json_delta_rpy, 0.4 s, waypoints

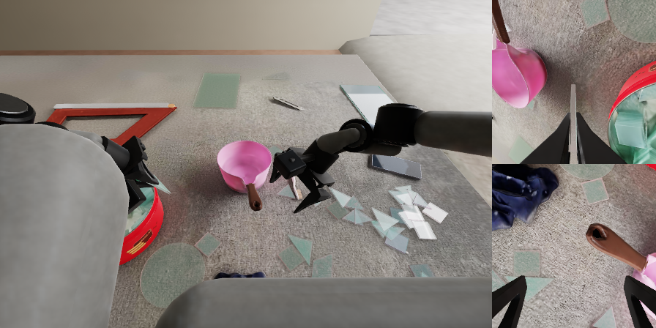R 387 -32 175, -18 52 -84, 84 53 14, 84. L 393 252 210, 24 -41 -88, -42 77 -47, 4. Base. Camera 62 59 603, 70 -1 -72, -1 -100 0

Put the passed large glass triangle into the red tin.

{"right": {"position": {"x": -3.9, "y": -33.0, "z": -53.0}, "rotation": {"roll": -17.0, "pitch": -8.7, "yaw": 20.4}, "grip": 0.96}, "left": {"position": {"x": -1.6, "y": 156.3, "z": -20.1}, "rotation": {"roll": 6.4, "pitch": -0.2, "yaw": 21.0}, "grip": 0.00}}
